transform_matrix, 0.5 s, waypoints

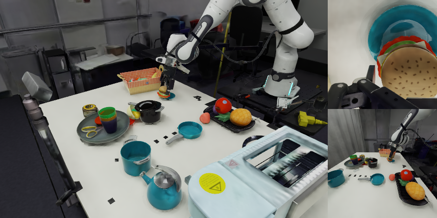R 523 -424 42, 24 -6 -97, 26 97 0, 88. Camera 1254 546 622, -52 -69 -50, -80 60 -1
matrix: -0.935 0.262 0.241 0.523 0.254 0.965 -0.064 -0.424 -0.249 0.002 -0.968 0.042; gripper: 0.088

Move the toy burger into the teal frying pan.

matrix: -0.936 0.261 0.237 0.520 0.253 0.965 -0.066 -0.424 -0.246 -0.002 -0.969 0.042; gripper: 0.084
